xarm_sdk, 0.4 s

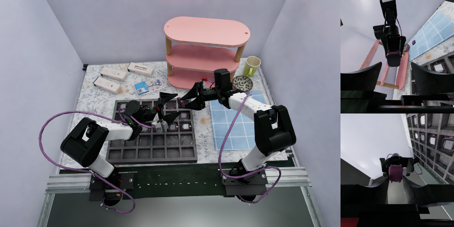R 282 -40 229, 3 97 -22, -40 -19 -89, 40. L 276 -9 218, 12 -99 10, -44 -14 -89, 90. Camera -197 9 938, 51 1 -86, -2 -100 -3
right.set_servo_cartesian([282.3, -40.5, 229.5, -104.1, 22.7, -7.6])
right.set_gripper_position(370)
left.set_servo_cartesian([276.3, -9.5, 218.3, -83.7, -27.1, -175.7])
left.set_gripper_position(842)

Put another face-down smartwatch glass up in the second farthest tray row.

right.set_servo_cartesian([283.4, -40.0, 231.3, -103.6, 22.7, -7.4])
right.set_gripper_position(267)
left.set_servo_cartesian([280.7, -13.5, 227.7, -81.5, -24.6, -175.9])
left.set_gripper_position(847)
